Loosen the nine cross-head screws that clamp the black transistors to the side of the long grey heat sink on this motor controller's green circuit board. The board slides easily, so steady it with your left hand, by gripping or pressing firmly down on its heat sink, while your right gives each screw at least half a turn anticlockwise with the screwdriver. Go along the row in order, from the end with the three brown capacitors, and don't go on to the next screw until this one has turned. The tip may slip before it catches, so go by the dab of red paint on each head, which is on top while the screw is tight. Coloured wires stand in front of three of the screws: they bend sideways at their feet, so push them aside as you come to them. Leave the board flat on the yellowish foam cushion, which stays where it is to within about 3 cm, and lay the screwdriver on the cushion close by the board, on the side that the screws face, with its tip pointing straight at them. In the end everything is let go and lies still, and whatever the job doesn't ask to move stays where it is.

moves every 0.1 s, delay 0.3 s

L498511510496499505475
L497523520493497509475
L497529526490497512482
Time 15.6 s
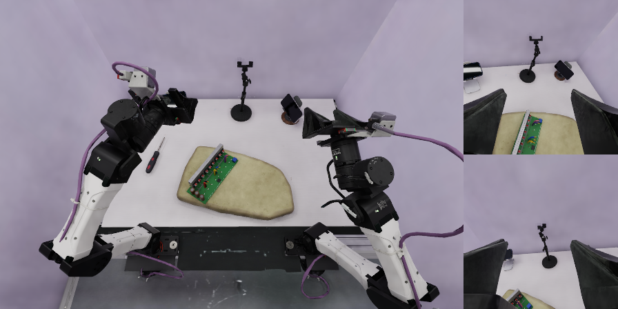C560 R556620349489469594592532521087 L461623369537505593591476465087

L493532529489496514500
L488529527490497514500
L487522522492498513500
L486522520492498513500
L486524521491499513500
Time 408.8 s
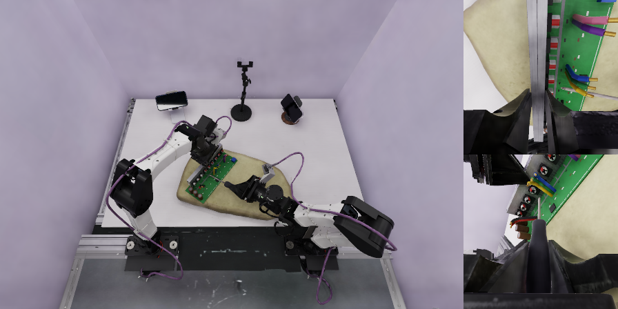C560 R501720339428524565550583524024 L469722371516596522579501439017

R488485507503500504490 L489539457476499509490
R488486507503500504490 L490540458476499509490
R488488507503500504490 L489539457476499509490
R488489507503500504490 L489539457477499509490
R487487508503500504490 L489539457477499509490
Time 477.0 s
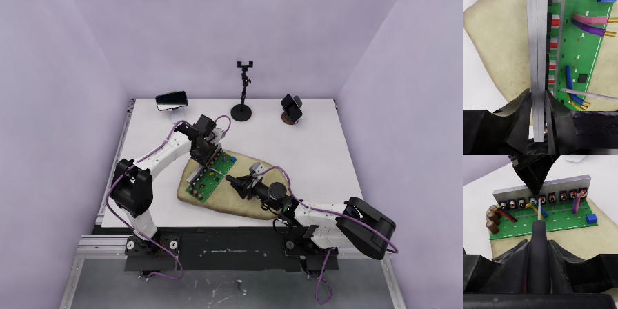C560 R502714344422511561562515577024 L469722371516596523580501440017

R492514476502491494490 L491539456476501509490
R492514475502491494490 L492539457477501509490
R491514474502491494490 L491539456476501509490
R490514474502490494490 L491539456476501509490
R492514476501490495490 L491539456477501509490
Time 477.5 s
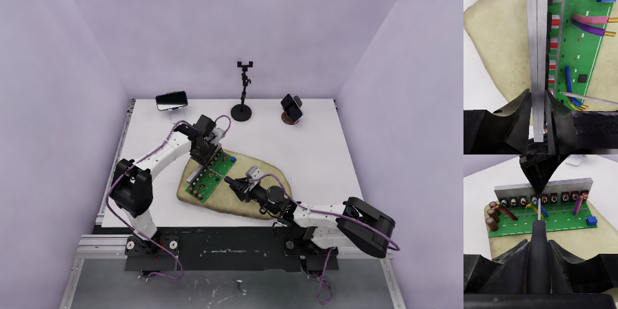C560 R501714341422511562563507577024 L469722371516596523580501440017

R493514479500490496490 L491539456476501509490
R496514482497491498490 L491539456477501509490
R497514485495491499490 L492540457476501509490
R499514487493492500490 L491539456477501509490
R501514490491492501490 L492539457477501509490
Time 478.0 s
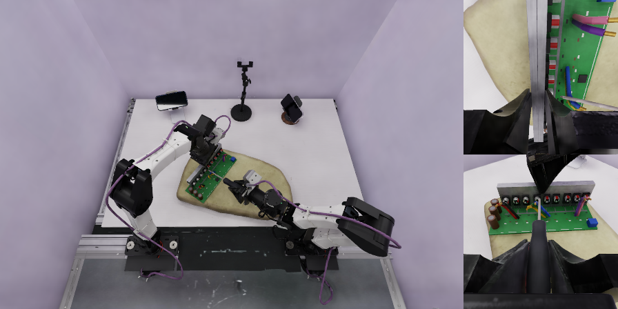C560 R500714340422511562563502578024 L469722371516596523580501440017

R502514491490493502490 L491539457477501509490
R503514492490493502490 L492540457476501509490
R504514492490494502490 L492539457476501509490
R505514494490495502490 L491539457477501509490
R504514493491496501490 L491539456477501509490
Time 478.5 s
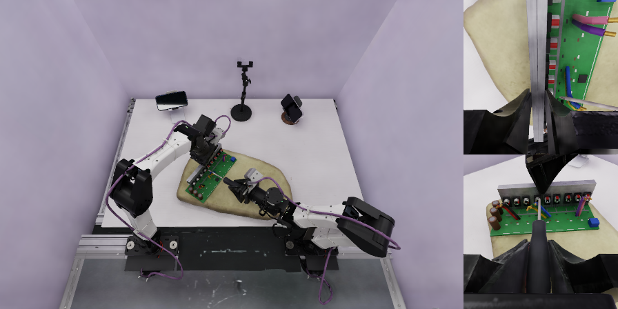C560 R500714341421511561562507578024 L469722371516596523580501440017

R505514494491496501490 L491539456477501509490
R506514495491497501490 L492539457477501509490
R508514497490497501490 L492539457476501509490
R508514498490498501490 L492540457476501509490
R508514498490498501490 L491539457477501509490
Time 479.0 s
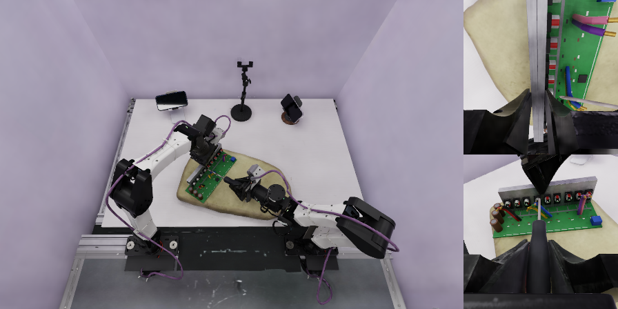C560 R501714342420511559560515578024 L469722371516596523580501440017

R508514498490498501490 L491539456477501509490
R508514498490498502490 L491539456477501509490
R508514498490498502490 L492539457476501509490
R506514496491498501490 L492540457476501509490
R505514495483501506490 L491539457476501509490
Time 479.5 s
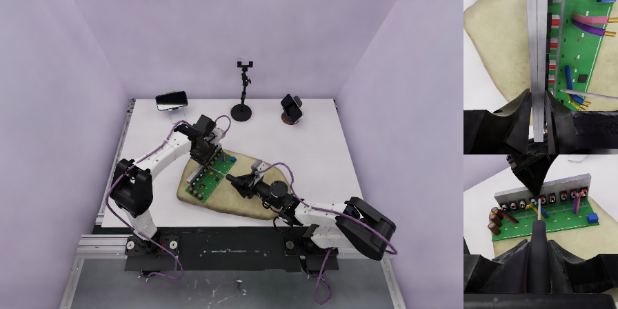C560 R503714345421511560561523576024 L469722371516596523580501440017

R503515493475503511490 L491539456477501509490
R504515494467506516490 L491539456477501509490
R504516495463508518490 L491539456477501509490
R504517494461509520490 L492539457476501509490
R504517494460509521490 L492539457476501509490
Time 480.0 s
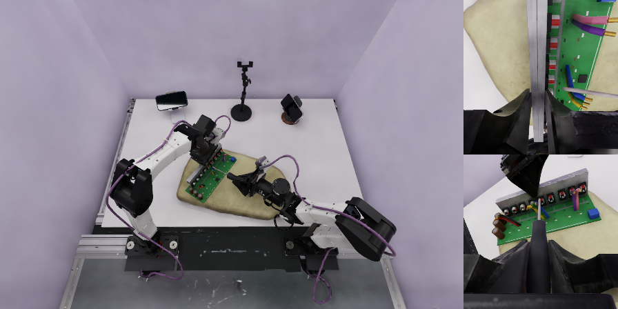C560 R504714346421511561559541569024 L469722371516596522580501440017

R503517497463508519490 L491539457476501509490
R502519499465507517490 L491539456477501509490
R500520500474505510490 L491539456477501509490
R499518501482503505490 L491539456476501509490
R498514501489501502490 L491539457476501509490
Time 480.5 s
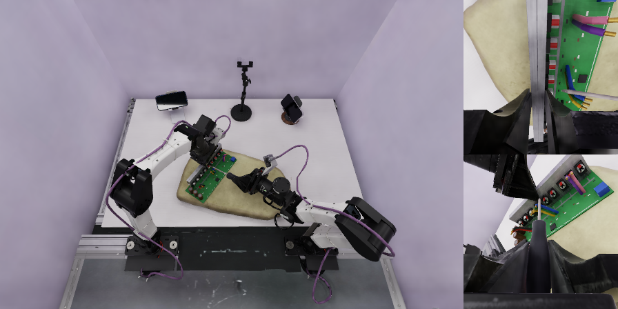C560 R504714345425515564550577540024 L469722371516596522580501440017

R496512502493500500490 L491539457477501509490
R496511502495499500490 L491539456476501509490
R495509501496499500490 L491539456477501509490
R495508501497499500490 L492539457476501509490
R495506501 L491539456476501509490
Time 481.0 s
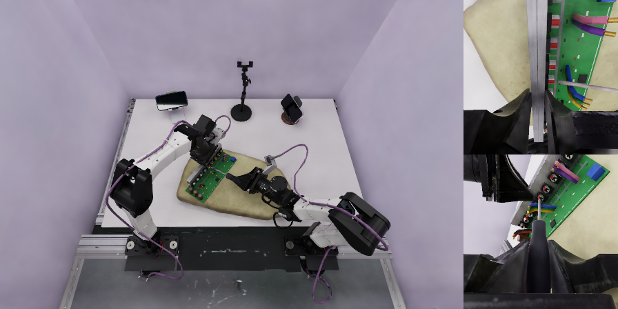C560 R503717347426519565547584528024 L469722371516596522580501440017

R494506501 L491539457476501509490
R494506502 L491539456477501509490
R493506502 L491539456477501509490
R500500500500500500490 L491539456476501509490
L492539457476501509490
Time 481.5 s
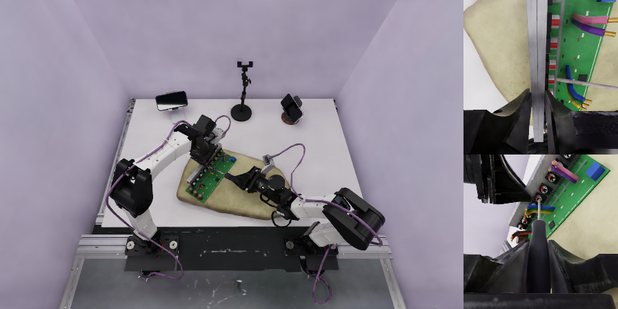C560 R501718347426520564546584527024 L469722371516596522580501440017

R501500499 L492539457476501509490
L491539456476501509490
R499502498502500498490 L491539456476501509490
R496503497505500496490 L491539456477501509490
R494504497507500496490 L491539456476501509490
R496504496517497489490 L491539456477501509490
R498503496525493483490 L492539456477501509490
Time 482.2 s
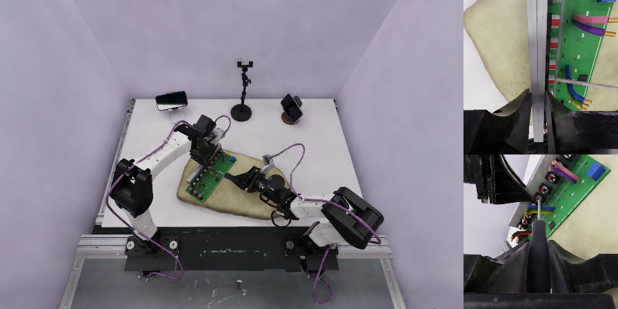C560 R501718347426520564546584528024 L469722371516596523580501440017

R501503495532490478490 L492539456476501509490
R502503494536489475490 L492539457476501509490
R503503494539488473490 L492539456476501509490
R503504494540488473490 L491538455477501509490
R503504495540487472490 L491538455476501509490
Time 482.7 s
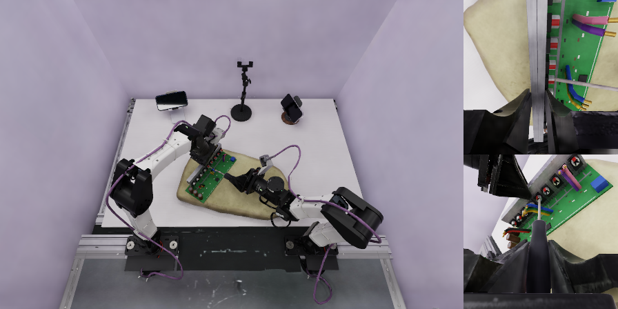C560 R501718347425516564556566550024 L469722371516596523580501440017

R502505496540487472490 L492539456476501509490
R501505497540487472490 L492539456476501509490
R500505498540488472490 L491539455476501509490
R499505498541488472490 L491539456476501509490
R499506499541488472490 L492539456476501509490
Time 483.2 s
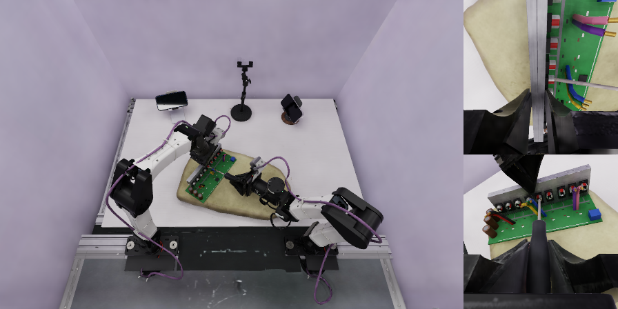C560 R501718348419512558559518579024 L469722371516596523580501440017

R499506500541488472490 L492539456476501509490
R499506501540488472490 L491539455476501509490
R498505501540488472490 L492539455476501509490
R499505501541489472490 L492539455476501509490
R501505501541489471490 L492539456476501509490
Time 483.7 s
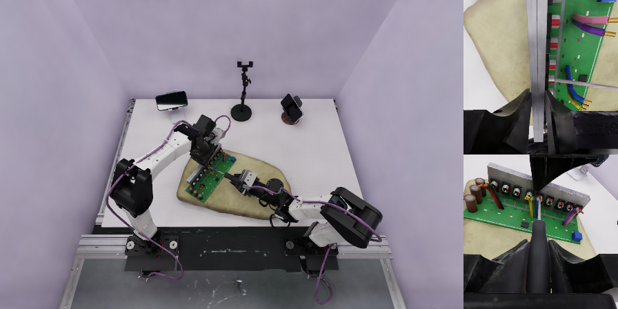C560 R501717349415512551544464582024 L469722371516596523580501440017

R503504500541489471490 L492539455476501509490
R505503499541489471490 L492539455476502509490
R505503499541489471490 L492538455476502509490
R503503500541489471490 L492539455476502509490
R502503501541489472490 L492539455476502509490
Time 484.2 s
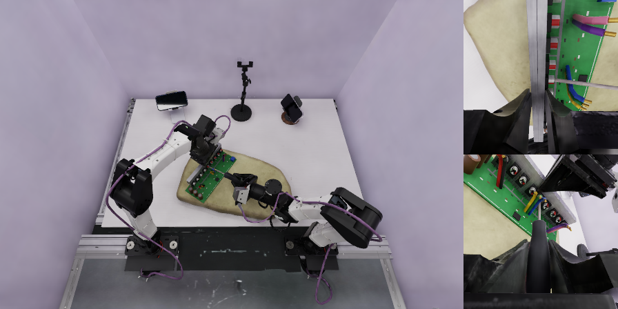C560 R501717349412517544515421560024 L468722371516596523580501440017

R500504502540490472490 L492538455476502509490
R499503503540490472490 L492538455476502509490
R497503503540489472490 L492538455476502509490
R497504503540488472490 L492538455476502509490
R497503503530491479490 L492538455476502509490
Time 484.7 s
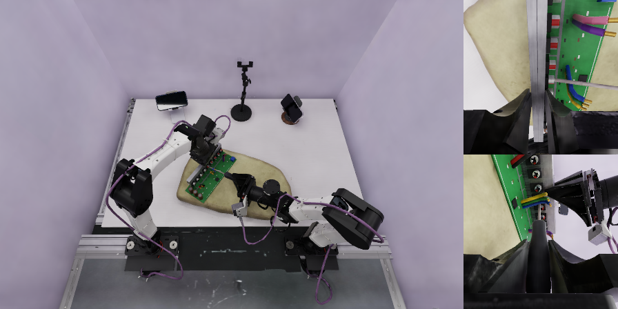C560 R501716349412525541481403518024 L468722371516596523580501440017

R497503503519494486490 L492538455476502509490
R496502503510497492490 L492539455476502509490
R496502502505498495490 L492539455476502509490
R500500500500500500490 L492539455476502509490
R500500500500500500490 L492538455476502509490
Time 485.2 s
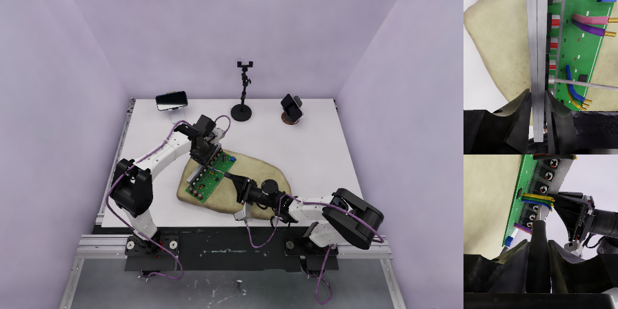C560 R500716349414530541461409484024 L468722371516596523580501440017

L492539455476502509490
L492539455476502509490
L492538455476502509490
L492538455476502509490
L492538455476502509490
L492539455476502509490
L492539455476502509490
L492538455476502509490
L492538455476502509490
L492538455476502509490
R501499498495502502490 L492538455476502509490
R503498495491504505490 L492538455476502509490
R503498495490504505490 L492539455476502509490
R506498494492504504490 L492539455476502509490
R500500500500500500490 L492539455476501509490
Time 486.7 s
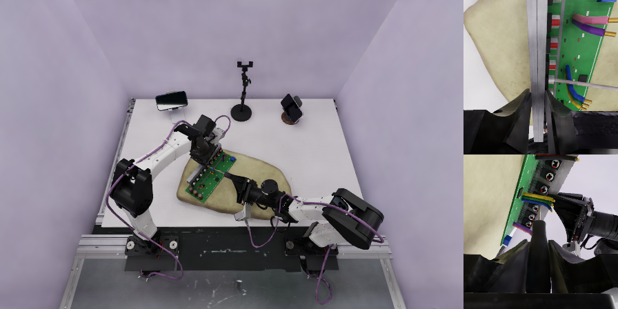C560 R500716349414530541461409485024 L468722371516596523580501440017

R500500500500500500490 L492539455476501509490
L492538455476502509490
L492539455476502509490
L492539455476502509490
R502499498496501503490 L492539455476502509490
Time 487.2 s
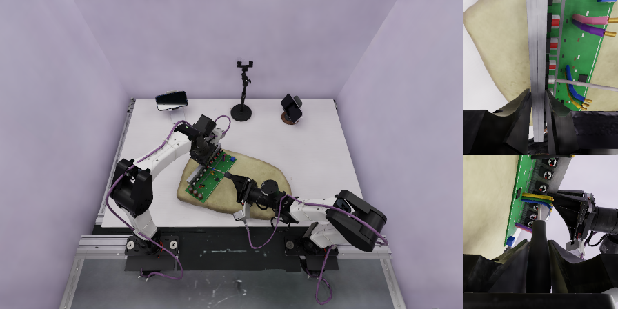C560 R501715348414530541463408490024 L468722371516596523580501440017

R504498496491503506490 L492538455476502509490
R506497495490503507490 L492538455476501509490
R509497493492503506490 L492538455476502509490
R510497492494502504490 L492539456476502509490
R511500492495501503490 L492538455476502509490
R512502492495501503490 L492538455476502509490
R512512491493501501490 L492538455476502509490
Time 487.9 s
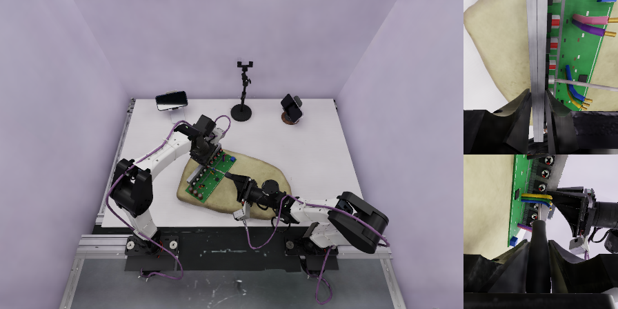C560 R502714348414529541467406498024 L468722371516596523580501440017

R510520491486502503490 L492538455476502509490
R507522493480503506490 L492538455476502509490
R506518494482503506490 L492538455476502509490
R505517494475505511490 L492539455476502509490
R505517494467507516490 L492539455476502509490
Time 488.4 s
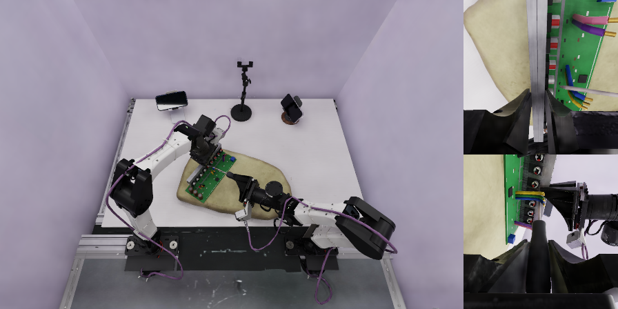C560 R503712347413525542474404503024 L468722371516596523580501440017

R506517494460509521490 L492539455476501509490
R506517494456510524490 L492538455476502509490
R506516494454510525490 L492538455476502509490
R505515494453511526490 L492538455476502509490
R505515494452511526490 L492539455476501509490
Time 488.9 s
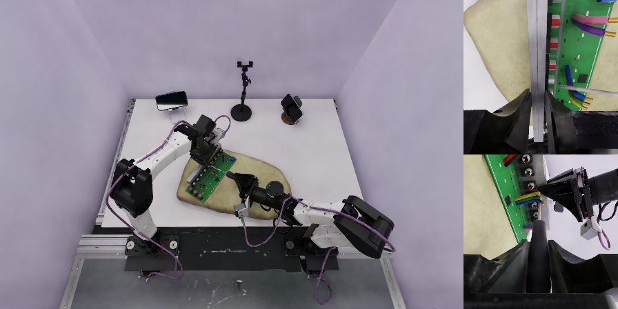C560 R503713347412519544496406534024 L468722371516596523580501440017

R506515495452511526490 L492539455476502509490
R505515493457510523490 L492538455476502509490
R503515491462509520490 L492538455476501509490
R502515491460510521490 L492538455476501509490
R504515493456511523490 L492539455476502509490
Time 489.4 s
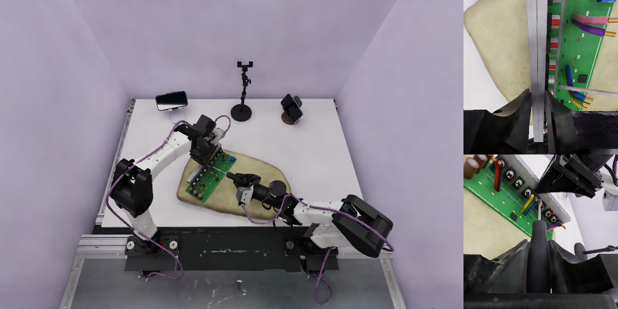C560 R504713347413512547530437572024 L468722371516596523580501440017

R505516494452512526490 L492539455476502509490
R505516495450512528490 L492539455476502509490
R504516494449512529490 L492539455476502509490
R504516494448512529490 L492539455476501509490
R505515494448512530490 L492538456476502509490
